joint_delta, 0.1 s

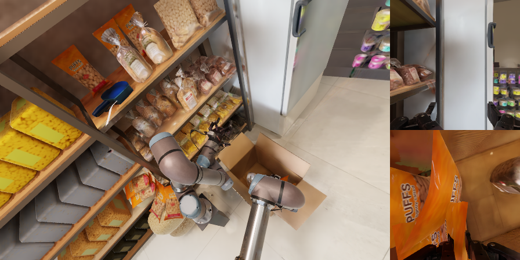R joints 111 -5 90 -181 -95 44, 501 48 236, 13 -6 -99, 39 92 0, 20. L joints 78 -74 146 -253 -63 181, 518 409 983, 97 26 0, 26 -97 0, 80. Camera 165 -101 1802, 18 60 -78, 67 -65 -35

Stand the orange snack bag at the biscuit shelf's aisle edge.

R501469527503500501499 L500500500500500500499
